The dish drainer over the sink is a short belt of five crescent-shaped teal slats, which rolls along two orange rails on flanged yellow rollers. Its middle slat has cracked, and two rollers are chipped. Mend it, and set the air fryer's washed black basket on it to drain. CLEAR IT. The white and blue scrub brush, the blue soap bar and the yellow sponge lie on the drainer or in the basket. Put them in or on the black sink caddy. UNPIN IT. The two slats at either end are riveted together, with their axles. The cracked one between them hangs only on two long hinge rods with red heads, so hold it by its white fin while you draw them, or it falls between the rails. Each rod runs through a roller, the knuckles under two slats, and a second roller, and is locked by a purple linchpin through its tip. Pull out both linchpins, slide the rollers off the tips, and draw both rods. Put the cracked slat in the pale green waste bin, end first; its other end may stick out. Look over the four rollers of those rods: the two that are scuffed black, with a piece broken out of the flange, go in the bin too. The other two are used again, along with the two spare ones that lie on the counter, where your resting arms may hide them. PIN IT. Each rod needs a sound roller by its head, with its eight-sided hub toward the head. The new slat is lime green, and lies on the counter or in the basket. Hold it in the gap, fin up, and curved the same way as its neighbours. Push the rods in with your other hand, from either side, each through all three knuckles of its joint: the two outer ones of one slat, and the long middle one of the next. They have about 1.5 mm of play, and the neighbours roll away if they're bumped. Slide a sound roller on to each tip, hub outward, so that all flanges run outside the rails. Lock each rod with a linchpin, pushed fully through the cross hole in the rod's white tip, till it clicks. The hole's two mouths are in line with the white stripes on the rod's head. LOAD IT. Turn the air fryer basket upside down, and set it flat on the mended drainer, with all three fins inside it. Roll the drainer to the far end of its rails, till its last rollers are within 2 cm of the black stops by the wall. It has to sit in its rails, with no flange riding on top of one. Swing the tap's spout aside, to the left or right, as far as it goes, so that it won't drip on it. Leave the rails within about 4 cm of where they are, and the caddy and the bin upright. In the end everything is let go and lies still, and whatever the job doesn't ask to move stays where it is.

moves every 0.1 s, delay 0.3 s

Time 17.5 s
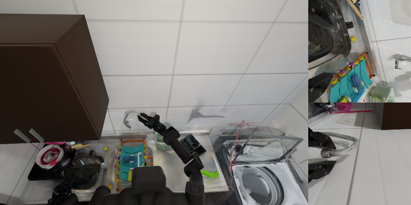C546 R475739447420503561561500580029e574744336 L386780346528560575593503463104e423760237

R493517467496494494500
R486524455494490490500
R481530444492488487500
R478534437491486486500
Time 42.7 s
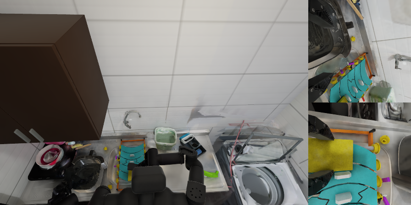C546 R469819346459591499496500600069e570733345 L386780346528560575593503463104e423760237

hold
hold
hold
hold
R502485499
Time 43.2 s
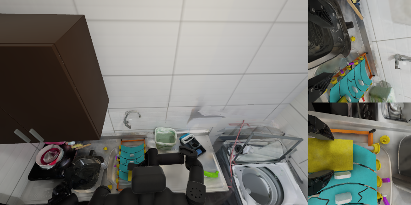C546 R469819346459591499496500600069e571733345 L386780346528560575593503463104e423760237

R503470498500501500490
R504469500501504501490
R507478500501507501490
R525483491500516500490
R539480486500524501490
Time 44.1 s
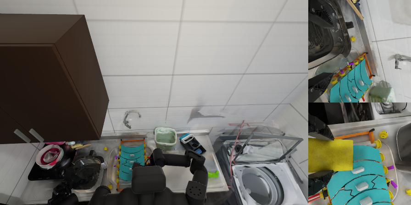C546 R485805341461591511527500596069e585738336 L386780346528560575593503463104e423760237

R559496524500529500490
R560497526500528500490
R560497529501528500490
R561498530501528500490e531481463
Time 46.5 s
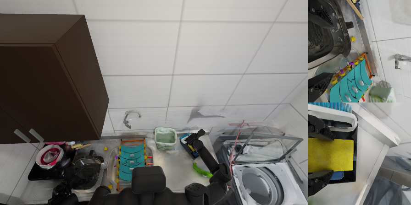C546 R609810414535591521551500414069e609735318 L386780346528560575593503463104e423760237

R499497502
R499497503
R499497502
R499498502
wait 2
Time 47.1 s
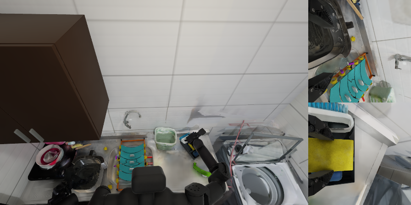C546 R610809415535591521551500414069e607735319 L386780346528560575593503463104e423760237

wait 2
R501510500
R502520500
R502525498
R502526497
R501516498500500499523
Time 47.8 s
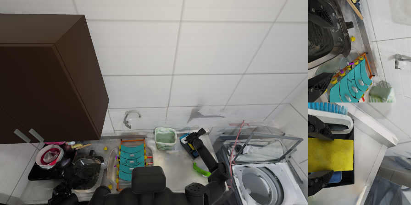C546 R610812416535591522551501414069e607736319 L386780346528560575593503463104e423760237

R501507497500500499523
R500502499500499500520
R500501499499499500509
R501501499
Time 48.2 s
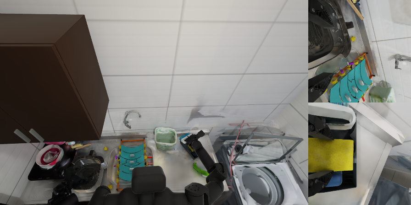C546 R610818415535591521551501414082e605738320 L386780346528560575593503463104e423760237

hold
hold
hold
hold
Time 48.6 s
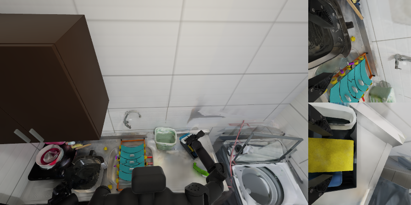C546 R610818415535591521551500414091e605738320 L386780346528560575593503463104e421760238

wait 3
R500483500 L510503511494507502500
R500466500 L520506523488514504500
R499467502502499500500 L529505533485521506492
R496479500502497500500 L532505536485523507492
R482492487502489499500 L531503537485523509471
R471496479502483499500 L531501537485523510475
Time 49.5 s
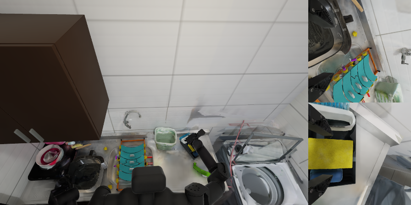C546 R610809415535591521552500415091e608736318 L393782353536571560586500449103e407756245

R460500470502477498500 L528502536486523512460
R456501466503473498500 L526505535487523513470
R453503463502472498500 L521513532489522514470
R454503463502473497500 L516516529491520514482
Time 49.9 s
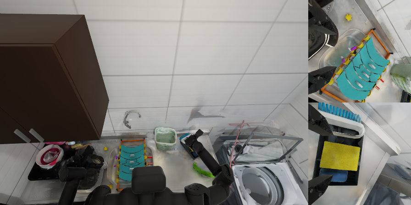C546 R599806409531590532569502428091e614733311 L406785366541586530566495425070e383744267

R471502477501484498500 L508509520495513509490
R471502478501483499500 L508513521496514510493
R461500476503477499500 L511527522493519514500
R449502469502473499491 L519537522491522514500
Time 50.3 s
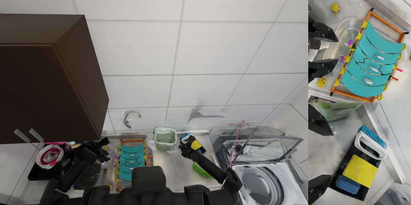C546 R582807397520588544589502455091e620729303 L414792375532594507545492411041e376733293

R448502470502473499491 L519536526493522514500
R448500474503472500485 L517531521494519512500e527505544
R447500475503472501489 L516526516494516509500e524500537
R447500477503473501483e496512498 L507512512497508505500
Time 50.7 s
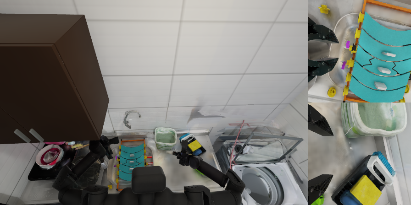C546 R564807388505585553599501489086e621727300 L417806382511599491520489403037e382735309

R445500479503473501488e492516501 L503502506
R443500481503474502481 L500499502
R443498483504474502486
R442497485504473503481 Le496490503
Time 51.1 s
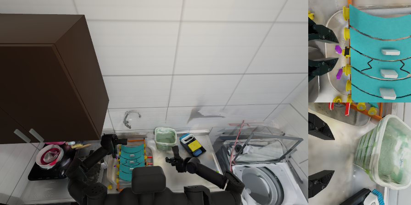C546 R542807380482582554596501529068e620729301 L421813386501599485508484402037e389736319

R442498486503473503487 Le496489504
R443498490503473502485 L496497502
R443498493503473503490e475520522
R443497496503473503490e472518524
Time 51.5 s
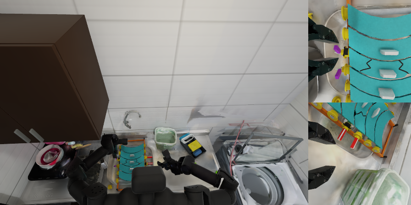C546 R522807374462579548580502560051e616735305 L422813386502599484508484402037e389735320

R443497497502474503493
R443497501502474503495
R444498504502473504500 Le497490503
R444498506502473504500 Le496490503
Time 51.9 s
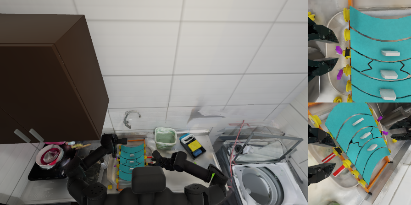C546 R495807371441576529546502589037e604741316 L421813386501599484508484402037e389733321

R445499507502474503500e456501533 L498498501
R452499507502478503500e458502527
R459499505501482503500
R480501504501490501500
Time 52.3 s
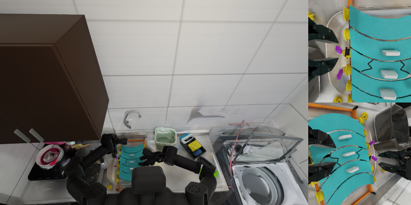C546 R473807372431572505508501600034e591742329 L421813387501599485508485402037e388731321

R493500503
hold
hold
hold
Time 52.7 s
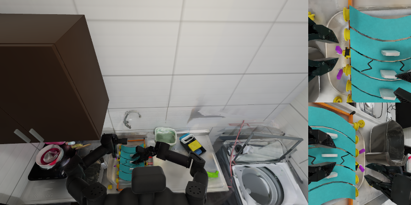C546 R462806373429570494492500600034e580742336 L421813386501599484508484402037e388731321

hold
R495510500
R489522499500499500500
R488527496
R490525496
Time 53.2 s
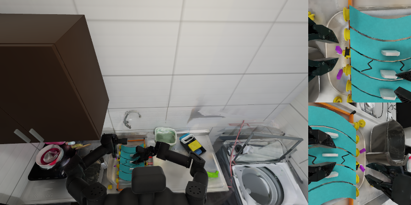C546 R462807374429570495492499600034e579743336 L421813386501599484508484402037e388731322

R495514498499500499465
R499505498499500499465
R500500499500500500475
R500500500500500500493
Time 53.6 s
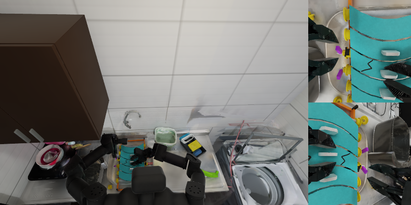C546 R458816373429571494491500600025e574745336 L421813386501599484508484402037e388731322

R500500500500500500492
R500500500500500500492
hold
hold
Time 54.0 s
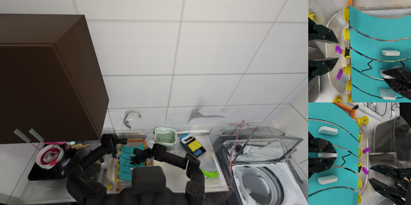C546 R458816373430571493491500600008e574746336 L421813386501599484508484402037e388731321

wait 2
R500501500 L498511500
R500503500 L497522499501499501500
R500502500 L499528495
L502528493
L502517493508500501493
L502506491516501502493
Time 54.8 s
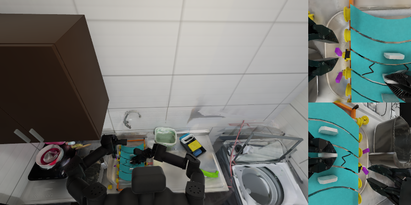C546 R458817373429571493491500600008e574746336 L420819386501599486509486401037e388733320

L501500487521501502489
L499500486523500502492
L500501484519500502491
L500503484515501502494
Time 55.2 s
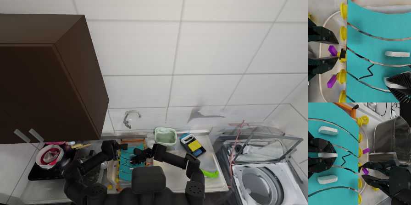C546 R458817373429571493491500600008e574746336 L421822386499600508509508401030e384734312

L500503490507501501476
L499503492501500500479
L499500499500500500487
L499500499500500500488
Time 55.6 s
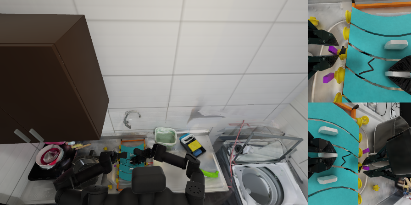C546 R458817373429571493491500600008e574746336 L421822382497596529508530405018e378734302

L499500500500500500488
hold
L500497499
L500493498
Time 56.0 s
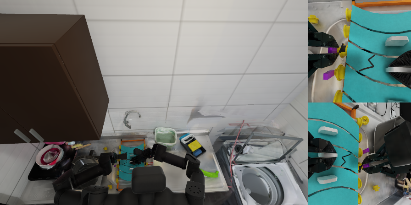C546 R458817373429571493491500600008e574746336 L421822381497595530508530405014e378734300

L500491497
R501502502 L500490498
R501502502 L500494499
R502501502 L500497500
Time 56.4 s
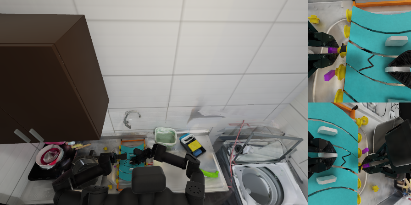C546 R457816373429570493490500600008e574746336 L421821380497595530508530405014e377733300

hold
hold
hold
hold
